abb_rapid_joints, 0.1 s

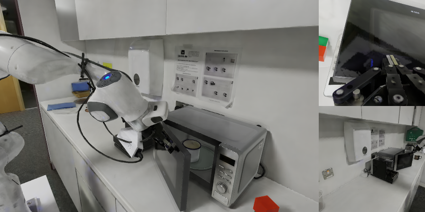R joints -35 -5 -8 -124 34 147 -57, 492 -406 231, 59 -12 -80, 17 99 -2, 0. Camera 97 -785 576, 63 71 -31, 75 -66 2
MoveAbsJ [-35.3,-5.3,-7.8,-124.1,33.8,146.9,-57.1], vmax, fine, tool0;
g_MoveTo 0.3;

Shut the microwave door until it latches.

MoveAbsJ [-35.4,2.5,-8.3,-114.7,36.2,143.1,-58.8], vmax, fine, tool0;
g_MoveTo 0.0;
